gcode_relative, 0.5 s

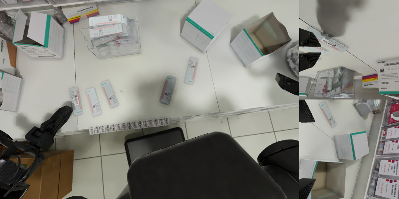R 272 -442 201, 76 31 -57, 38 -92 1, 103. L 312 325 59, 69 -52 -50, 39 -31 87, 11. Camera 165 28 695, 18 -4 -98, -22 -97 0

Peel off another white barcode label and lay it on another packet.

T2 G91 G1 X-20.1 Y-4.9 Z12.5 A-2.5 B-2.8 C-1.7 S11.1
